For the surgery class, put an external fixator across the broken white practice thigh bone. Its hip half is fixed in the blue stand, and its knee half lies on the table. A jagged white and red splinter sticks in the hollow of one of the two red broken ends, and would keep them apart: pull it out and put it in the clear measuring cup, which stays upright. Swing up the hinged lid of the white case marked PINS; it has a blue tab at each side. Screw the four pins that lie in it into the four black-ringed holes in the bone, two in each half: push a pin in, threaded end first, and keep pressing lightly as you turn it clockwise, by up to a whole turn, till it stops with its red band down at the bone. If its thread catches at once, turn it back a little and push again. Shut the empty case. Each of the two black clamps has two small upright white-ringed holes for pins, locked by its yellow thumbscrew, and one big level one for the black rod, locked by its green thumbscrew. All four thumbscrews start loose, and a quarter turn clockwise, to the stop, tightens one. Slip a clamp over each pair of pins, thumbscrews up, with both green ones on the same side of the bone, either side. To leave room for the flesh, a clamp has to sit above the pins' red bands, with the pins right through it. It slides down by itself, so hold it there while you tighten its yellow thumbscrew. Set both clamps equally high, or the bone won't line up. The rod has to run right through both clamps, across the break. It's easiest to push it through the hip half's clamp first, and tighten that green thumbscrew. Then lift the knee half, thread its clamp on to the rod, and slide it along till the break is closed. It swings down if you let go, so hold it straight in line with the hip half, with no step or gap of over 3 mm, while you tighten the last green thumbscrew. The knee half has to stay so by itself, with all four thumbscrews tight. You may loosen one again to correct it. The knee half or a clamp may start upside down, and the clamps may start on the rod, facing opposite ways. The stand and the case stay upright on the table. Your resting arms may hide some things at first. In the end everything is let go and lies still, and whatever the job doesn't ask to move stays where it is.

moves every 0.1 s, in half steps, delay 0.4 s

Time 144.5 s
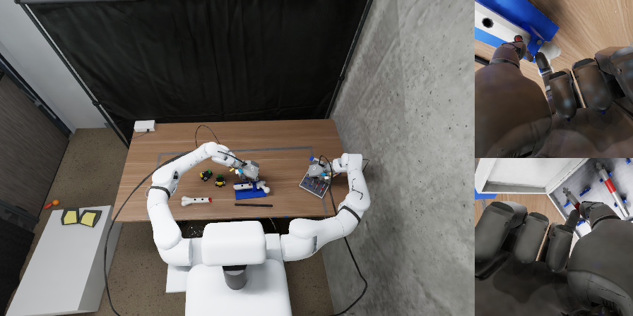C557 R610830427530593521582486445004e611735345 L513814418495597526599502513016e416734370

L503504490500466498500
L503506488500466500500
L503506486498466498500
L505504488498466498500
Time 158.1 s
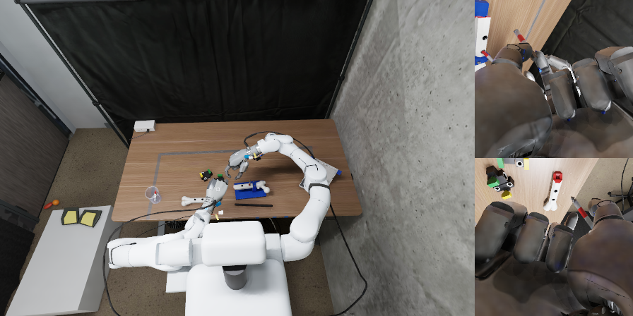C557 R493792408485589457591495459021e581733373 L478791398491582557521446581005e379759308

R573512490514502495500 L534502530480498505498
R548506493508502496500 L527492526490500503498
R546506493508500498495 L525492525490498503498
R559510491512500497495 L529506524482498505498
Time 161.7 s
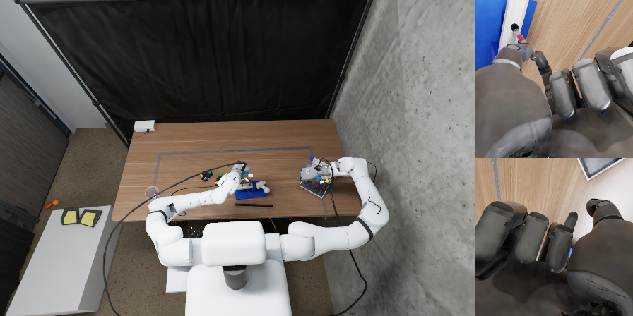C557 R596815416519594528588496452019e620727328 L501806416476597507519498598005e410762352

R551544515496508494500 Le497476518
R534532510496506496500 Le497474520
R530526510496506498500 L498496502
R528524510498506498500
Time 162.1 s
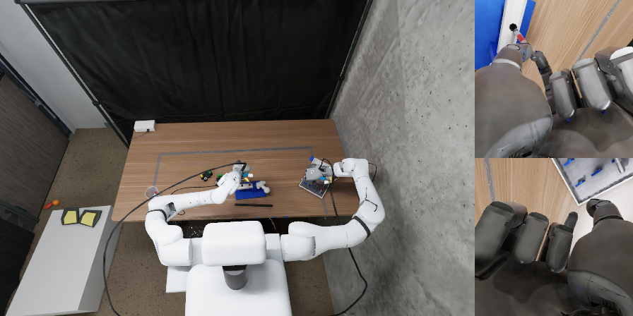C557 R604821418523594526586493450019e618730331 L501806416476597507519498598005e409761353

R528524508498506498500
R524520505
R518516505498502498500 Le499476516
R514514505 Le499474518
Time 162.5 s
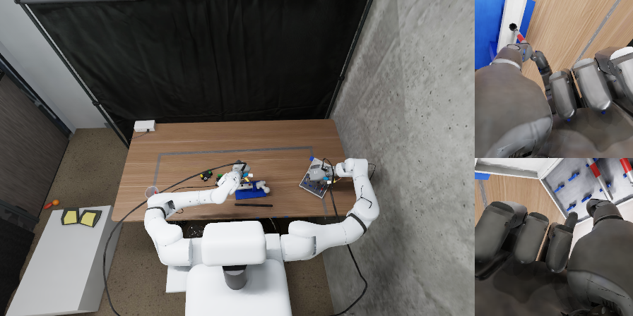C557 R610827420526594523584490447019e616733336 L501806415476597507519498598005e409758355

R512512503498502498500
R512512501
R512510503
R512512503498502500500 Le499478514
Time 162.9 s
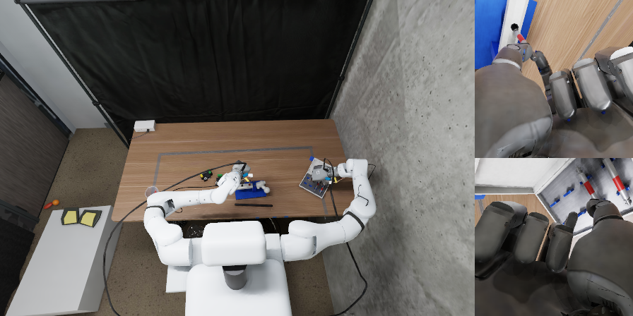C557 R614830421528593523583488446019e615735338 L501806415477597507519498598005e408757356

R508508502 Le499474516
R504504500
hold
hold
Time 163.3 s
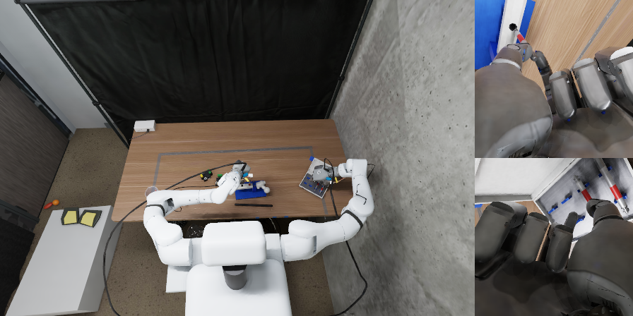C557 R617832422529593521582487445019e614736340 L502806415477597506519498598005e408755357

hold
hold
hold
hold
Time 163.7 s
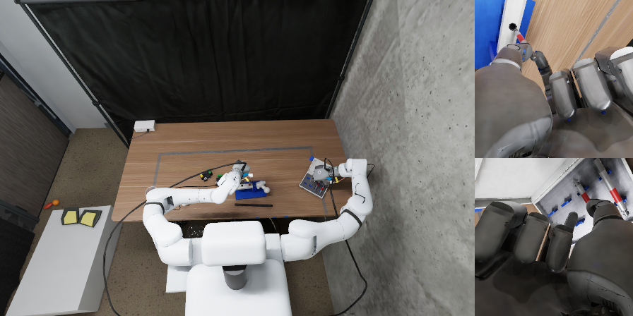C557 R617832422529593521582487445019e613736341 L501806415476597507519498598005e408753358

hold
hold
L502506500
L502510500
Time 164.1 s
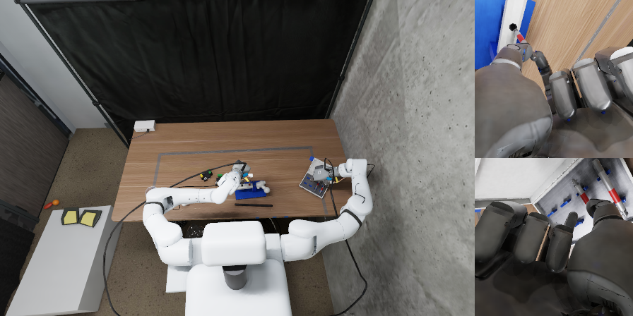C557 R617832422529593521582487445019e613736341 L501806415476597507519498598005e408753359

L500512500502502500498
L500514500
L498514498e502490506
L500514498e503486510
L498508500
L498506500
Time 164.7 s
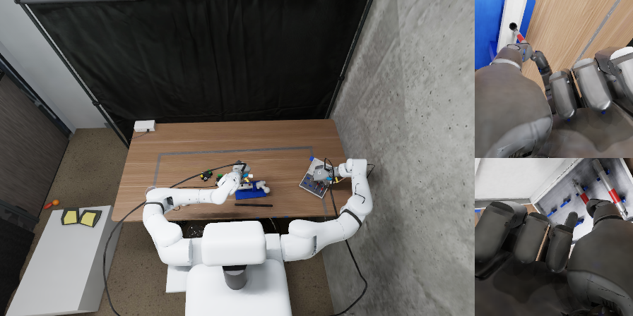C557 R617832422529593521582487445019e613736341 L502807416477597508520496598005e408752358

L502506498
L504506500
L504506502
L502506504e506490508
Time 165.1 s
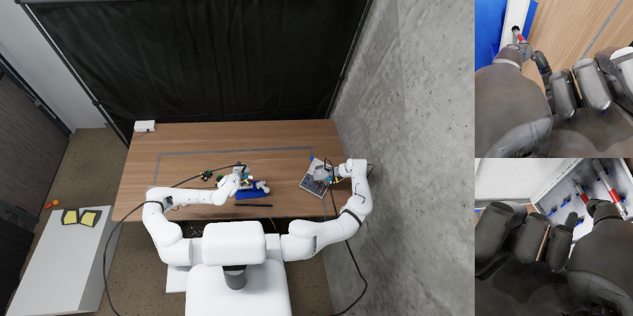C557 R617832422529593521582487445019e613736341 L502809415477597508520497598005e408751359

L498506504e501486510
L496504504
L494504502
L494504498
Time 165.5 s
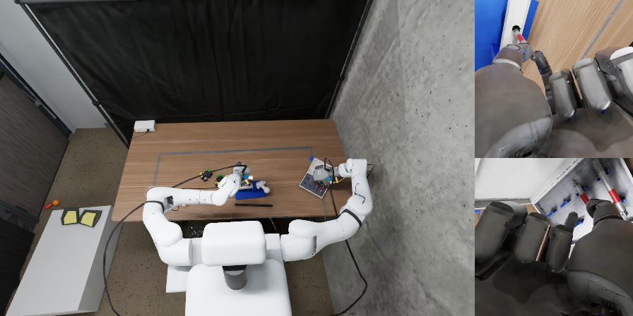C557 R617832422529593521582487445019e613736341 L502810415477597508520497598005e408751359

L498504496
L500506496
L500508498
L502510500e506494506
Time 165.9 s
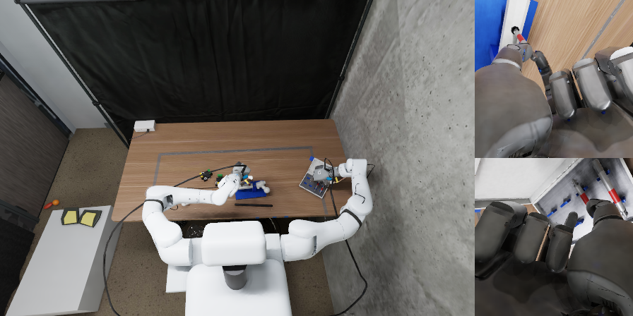C557 R617832422529593521582487445019e613736341 L502810416477597508520497598005e408750360

L502514500e506494506
L500514498
L500514498
L500514500
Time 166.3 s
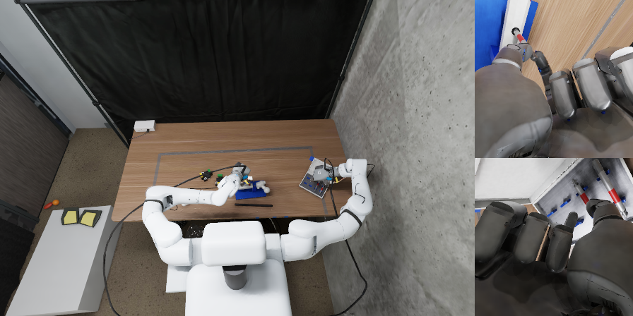C557 R617832422529593521582487445019e613736341 L502811416477597508520496598005e408750360

L500516498
L500516498
L500512498
L500510498
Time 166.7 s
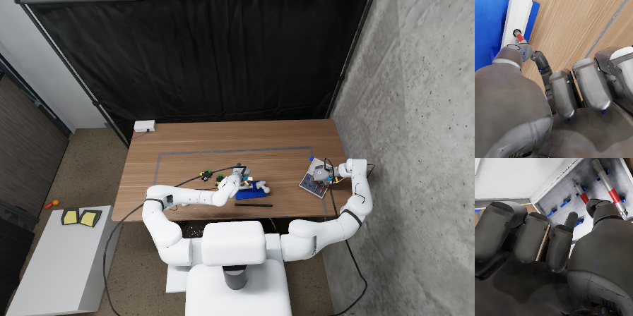C557 R617832422529593521582487445019e613736341 L502813416477597508520496598005e408750360

L500500500
hold
hold
hold
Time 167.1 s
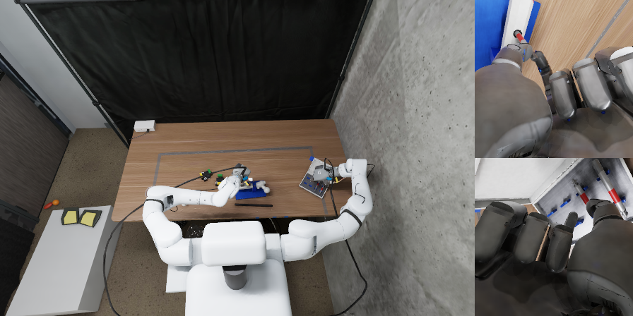C557 R617832422529593521582487445019e613736341 L502814416477597509520496598004e408750360

hold
R500516500500502498500
R502528502
R502532500
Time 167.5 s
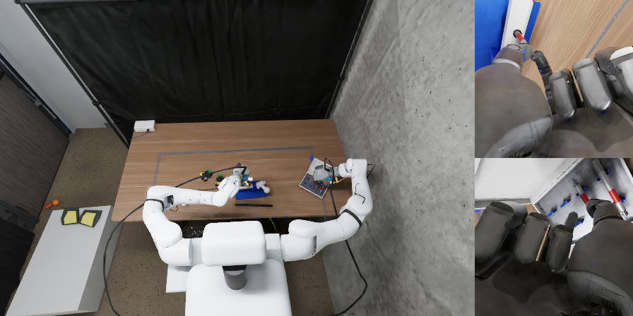C557 R617832422529593521582487445019e613737341 L502814416477597508520496598004e408750360

R502524498
R500520498
R500518498
R500518498
R500516496
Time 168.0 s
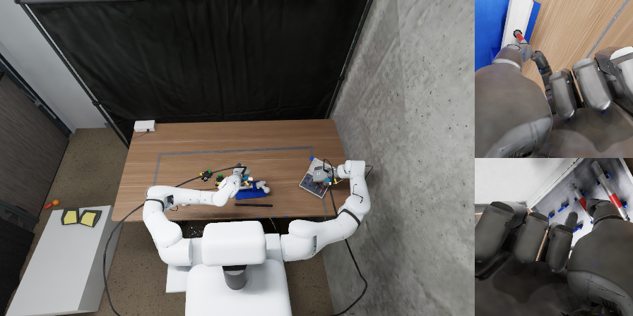C557 R617837422530593521582486444019e612738342 L502814416477597508520496598004e409750360

R500516498
R500514498
R500510498498502498489
R500504498498502498489
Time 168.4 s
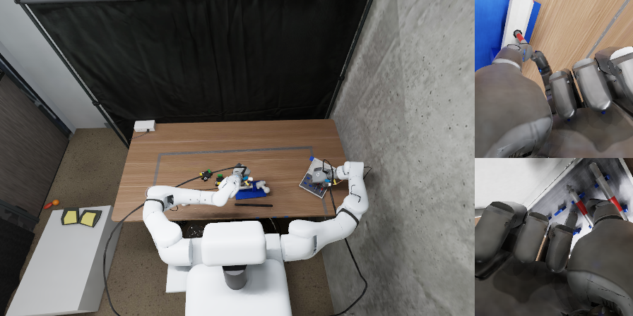C557 R617840422530593521582486444019e611740343 L502814416477597508520497598004e409750360

hold
hold
hold
hold
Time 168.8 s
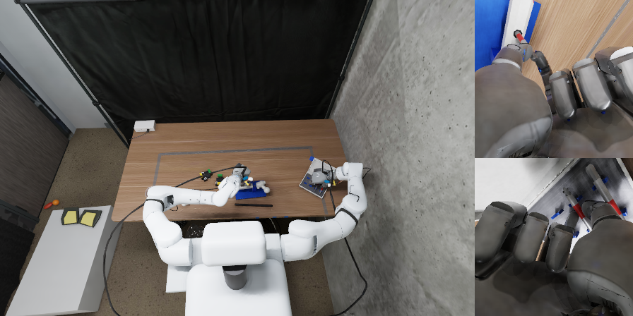C557 R618842422531593520581485443005e610741344 L502814416477597508520497598004e409750360

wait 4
R500478500
R500454500
R504440504
R504438506
R502460504
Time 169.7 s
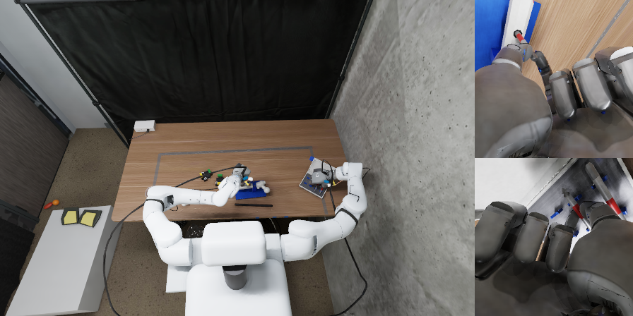C557 R617841422531593519581485443005e611739343 L502814416477597508520497598004e409750360

R502482504
hold
hold
hold
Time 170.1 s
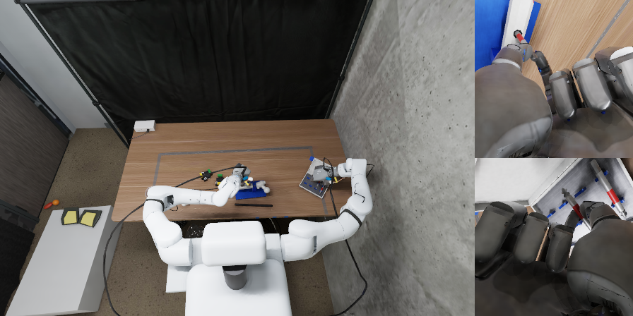C557 R617831422531593520581485443005e613736341 L502814416477597508520497598004e409750360

L500502500502514498499
L500502500502530498499
L498502498502536498499
L498504498502536500499
L496504498502534500499
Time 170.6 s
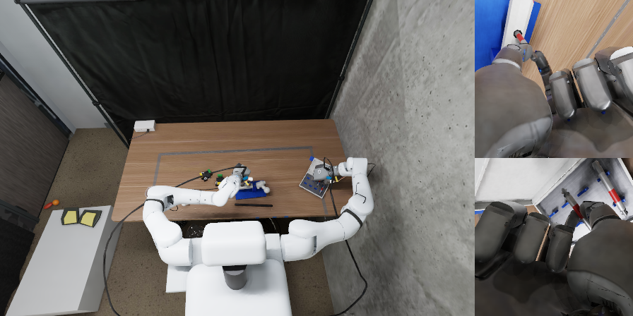C557 R617831422531593520581485443005e613735341 L502814416477597510524496597004e406749359

L496504498502534500499
L496504498500536500499
L496504498498536500499
L496504498498536502499
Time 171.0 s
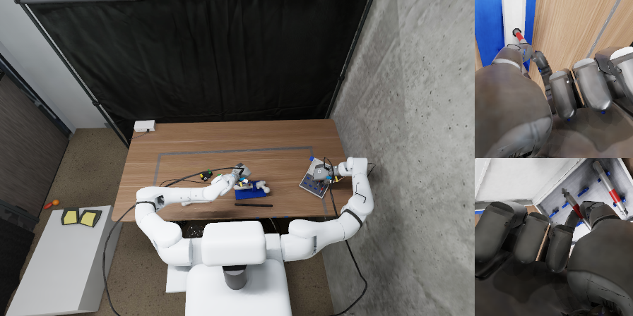C557 R617831422531593520581485443005e613735341 L502814416482597517547494588004e398745356

L496504498500536502499
L496504498500536502499
L496506498500534502499
L496504498500536502499
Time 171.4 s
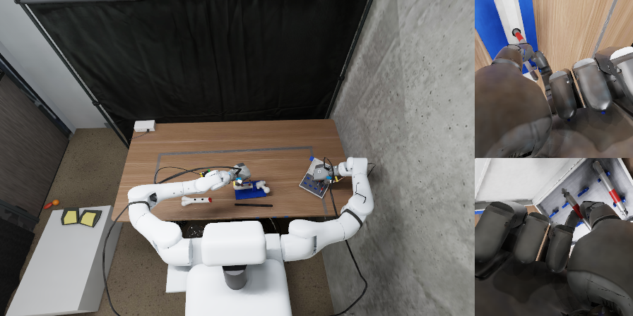C557 R617831422531593520581485443005e613735341 L503814416487597521568493573004e393739355

L496504498500536502499
L496506498500536502499
L496506500500536502499
L496506500498536502499
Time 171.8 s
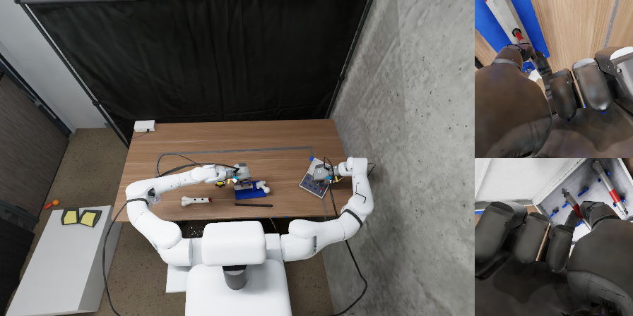C557 R617831422531593520581485443005e613735341 L503814415493597524584493554004e394734358

L496506500498536502499
L496506500500536502499e541496526
L496506498500536502499e545496527
L496506500500534502499
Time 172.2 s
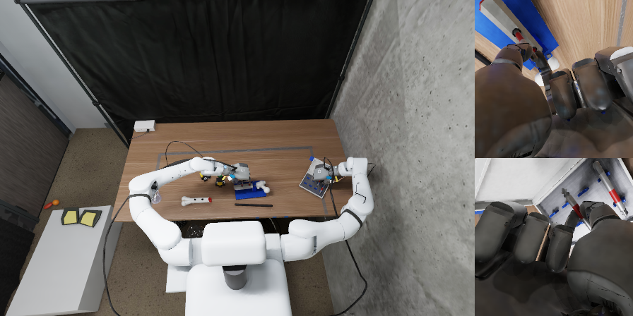C557 R617831422531593520581485443005e613735341 L503814415499597525595493530004e399730362

L496506500500534502499
L496506500500536502499
L496506500500536502499
L498506500500520504517
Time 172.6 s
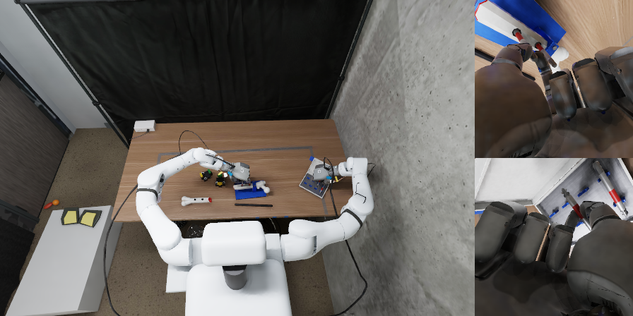C557 R617831422531593520581485443005e613735341 L503814415506597525600493505004e408728368

L498506500500504504517
L496506500500500502511
hold
hold
